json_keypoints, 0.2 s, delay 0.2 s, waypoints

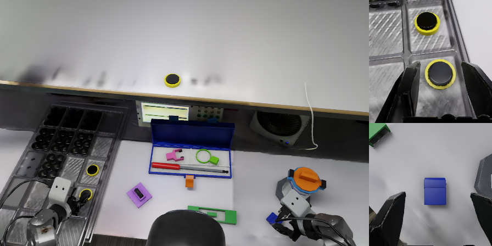R 210 -257 63, 34 36 -87, 73 -68 0, 67. L 223 343 58, 77 -12 -62, -15 -99 0, 41. Camera -23 10 820, 57 5 -82, 10 -99 1
{"right": {"points": [169.0, -300.0, 166.9, 178.3, -227.0, 62.6, 241.6, -286.5, 62.8]}, "left": {"points": [130.8, 357.3, 132.9, 218.8, 313.0, 57.9, 228.2, 373.3, 58.1]}}

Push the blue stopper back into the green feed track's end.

{"right": {"points": [169.3, -299.6, 166.0, 177.2, -225.7, 62.0, 241.3, -286.0, 61.2]}, "left": {"points": [136.2, 305.3, 155.8, 199.4, 218.0, 85.7, 242.4, 299.7, 83.5]}}
